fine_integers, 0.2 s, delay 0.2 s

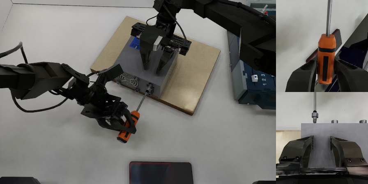R 376 -21 127, -42 23 -88, 43 90 3, 30. L 205 47 105, -30 -64 -70, -31 -63 71, 24. Camera 22 -6 677, 44 4 -89, 2 -100 -4
37576,-2149,12682,-5763,-25877,-1925,2978,20532,4672,10471,23021,-5293,-2074,2399

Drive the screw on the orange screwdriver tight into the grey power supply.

36863,-2080,11205,-5693,-25641,-1582,2994,20948,4463,10445,23056,-5200,-2094,0
